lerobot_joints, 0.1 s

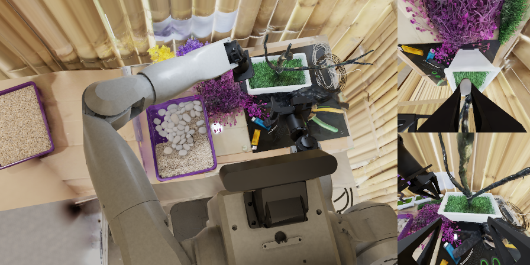R joints 32 -3 -3 127 -5 -25 0, 443 -246 210, 94 0 -34, -1 -100 -1, 90. L joints 78 18 -107 -79 -129 -36 -32, 566 -145 170, -2 -41 -91, 100 -4 0, 18. Camera 103 138 1365, 23 -6 -97, -17 -98 2
{"right_j1.pos": 31.7, "right_j2.pos": -3.4, "right_j3.pos": -3.0, "right_j4.pos": 126.7, "right_j5.pos": -5.3, "right_j6.pos": -25.4, "right_j7.pos": -0.4, "right_grip.pos": 99, "left_j1.pos": 78.2, "left_j2.pos": 17.6, "left_j3.pos": -107.5, "left_j4.pos": -79.3, "left_j5.pos": -128.6, "left_j6.pos": -35.7, "left_j7.pos": -31.5, "left_grip.pos": 20}

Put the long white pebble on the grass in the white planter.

{"right_j1.pos": 31.7, "right_j2.pos": -3.4, "right_j3.pos": -3.0, "right_j4.pos": 126.7, "right_j5.pos": -5.3, "right_j6.pos": -25.4, "right_j7.pos": -0.4, "right_grip.pos": 99, "left_j1.pos": 78.5, "left_j2.pos": 16.6, "left_j3.pos": -107.7, "left_j4.pos": -78.6, "left_j5.pos": -128.9, "left_j6.pos": -35.6, "left_j7.pos": -32.2, "left_grip.pos": 0}
